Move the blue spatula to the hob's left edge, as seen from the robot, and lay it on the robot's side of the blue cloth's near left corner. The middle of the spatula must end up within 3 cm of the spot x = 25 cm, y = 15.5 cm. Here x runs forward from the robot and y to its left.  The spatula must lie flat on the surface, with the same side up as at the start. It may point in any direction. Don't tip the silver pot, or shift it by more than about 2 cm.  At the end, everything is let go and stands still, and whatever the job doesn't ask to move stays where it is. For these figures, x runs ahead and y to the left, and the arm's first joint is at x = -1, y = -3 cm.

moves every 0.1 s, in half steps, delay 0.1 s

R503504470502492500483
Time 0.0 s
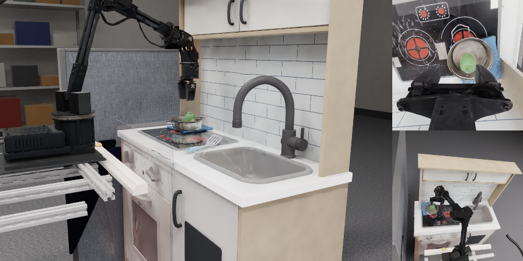C511 R494534536501600498464502593052

R506502444504486499483
R510502428506486499490
R517498424509488498500
R515500425508488500500
R512502427506488499500
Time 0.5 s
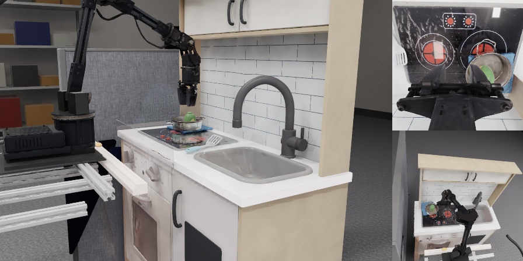C511 R495537520499600500447499585036

R513504425507488497500
R512506427507488497500
R514504427507488497500
R514506427509488498500
R513510425506490499500
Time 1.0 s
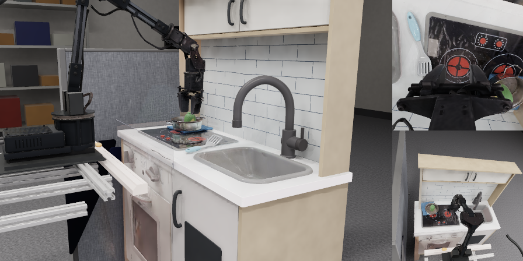C511 R497540503497600504433495574036

R513510425506490499500
R512514435507490497500
R511516443505494497500
R508516455504494499500
R506512464504496499500
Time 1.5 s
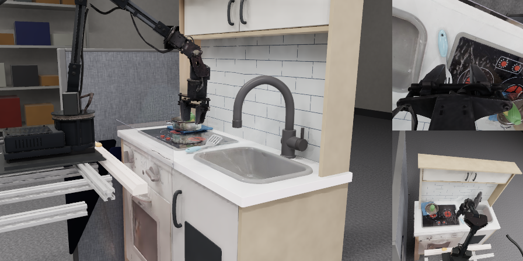C511 R499543488497600508423492564036

R507512471502498498500
R507510477
R505512487
R504514493
R503514497
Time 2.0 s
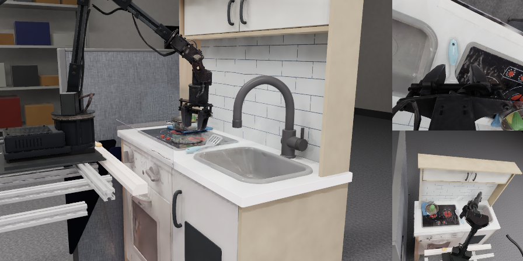C511 R499546483497600508422492562036

R503514497
R503514495
R503510495
R503506497
hold
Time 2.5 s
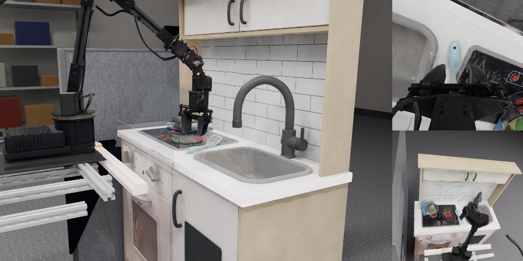C511 R499549483496600508422492562036

hold
R504498499
hold
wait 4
R500518500
R498532498
